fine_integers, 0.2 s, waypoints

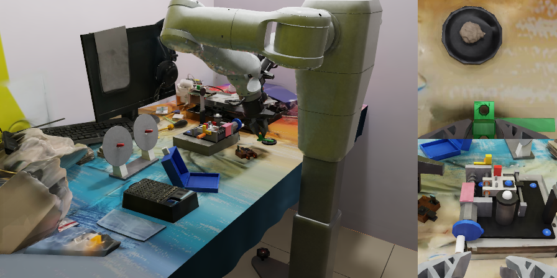R 385 -236 169, 4 83 -56, 100 -6 -1, 26. L 245 -98 56, -10 -33 -94, -99 4 10, 13. Camera -335 999 522, 55 -75 -36, -81 -59 -1
38507,-23595,16857,-16863,-15889,-8899,2600,24503,-9766,5626,19727,-20106,2421,1339

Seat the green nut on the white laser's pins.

38521,-23606,16864,-16859,-15891,-8903,2608,25675,-9364,9840,19682,-20138,2511,432
